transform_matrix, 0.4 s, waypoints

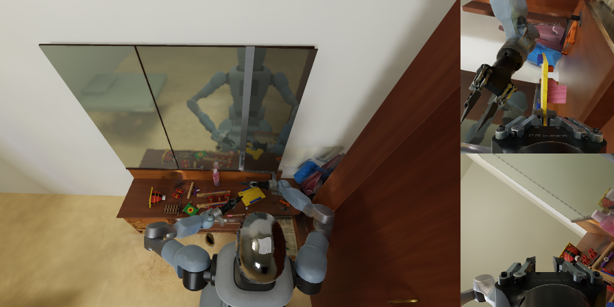R 553 28 260, 0 100 9, 58 7 -81, 28. L 510 14 145, 61 -79 -1, -13 -9 -99, 6. Camera -124 76 1340, 66 2 -75, 3 -100 0
right matrix: 0.813 0.582 -0.001 0.553 -0.051 0.073 0.996 0.028 0.580 -0.810 0.089 0.260; gripper: 0.028
left matrix: -0.778 -0.130 0.615 0.510 -0.609 -0.085 -0.788 0.014 0.155 -0.988 -0.013 0.145; gripper: 0.006

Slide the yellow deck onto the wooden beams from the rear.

right matrix: 0.813 0.583 0.000 0.554 -0.051 0.072 0.996 0.028 0.580 -0.809 0.088 0.261; gripper: 0.029
left matrix: -0.465 -0.159 0.871 0.485 -0.792 -0.363 -0.490 0.126 0.394 -0.918 0.043 0.154; gripper: 0.000
